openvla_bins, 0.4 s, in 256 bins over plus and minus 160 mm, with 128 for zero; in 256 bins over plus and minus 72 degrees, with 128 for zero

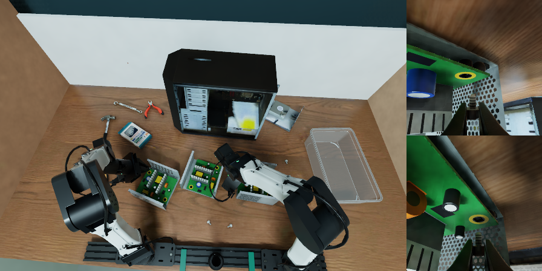R 165 143 864, 30 12 95, -78 -54 31, 10. L -234 138 866, 59 18 79, -35 -82 45, 10. Camera 870, 0 -50 -87

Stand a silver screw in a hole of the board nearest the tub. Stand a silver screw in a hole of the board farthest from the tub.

128 130 131 128 128 128 14 128 130 131 128 128 128 12
